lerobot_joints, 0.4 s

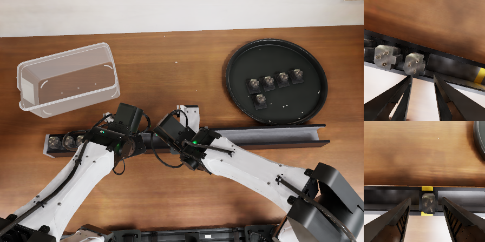R joints 49 101 64 -33 21 45, 295 3 83, 48 2 -88, 1 -100 -1, 61. L joints -21 84 48 -43 -9 -35, 269 182 72, 25 8 -97, 28 -96 0, 39. Camera 66 24 792, 36 -1 -93, -4 -100 -1
{"right_j1.pos": 49.3, "right_j2.pos": 101.0, "right_j3.pos": 64.3, "right_j4.pos": -33.1, "right_j5.pos": 21.0, "right_j6.pos": 45.0, "right_grip.pos": 66, "left_j1.pos": -20.7, "left_j2.pos": 83.5, "left_j3.pos": 48.2, "left_j4.pos": -42.7, "left_j5.pos": -9.2, "left_j6.pos": -34.6, "left_grip.pos": 41}

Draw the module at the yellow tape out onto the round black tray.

{"right_j1.pos": 49.2, "right_j2.pos": 100.7, "right_j3.pos": 62.8, "right_j4.pos": -32.7, "right_j5.pos": 22.4, "right_j6.pos": 45.0, "right_grip.pos": 67, "left_j1.pos": -21.0, "left_j2.pos": 85.2, "left_j3.pos": 46.4, "left_j4.pos": -43.5, "left_j5.pos": -9.0, "left_j6.pos": -34.4, "left_grip.pos": 41}
